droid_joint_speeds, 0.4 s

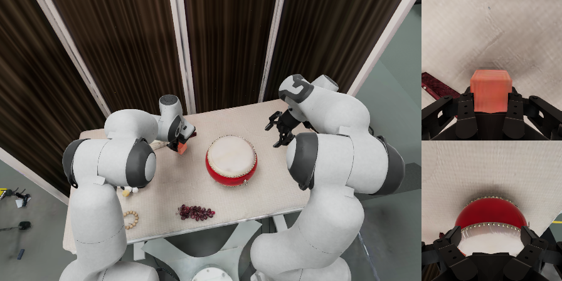R joints -23 14 5 -119 29 113 1, 513 -319 184, -9 52 -85, -99 -17 1, 85. L joints -10 33 -4 -111 5 144 64, 601 93 50, 0 1 -100, -80 60 1, 38. Camera -84 -26 1106, 55 -3 -83, -9 -100 -2

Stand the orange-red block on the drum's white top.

[0.00, 0.00, 0.00, 0.00, 0.00, 0.00, 0.00, 0.00, -0.10, -0.25, 0.00, 0.00, -0.06, -0.25, -0.35, 1.00]
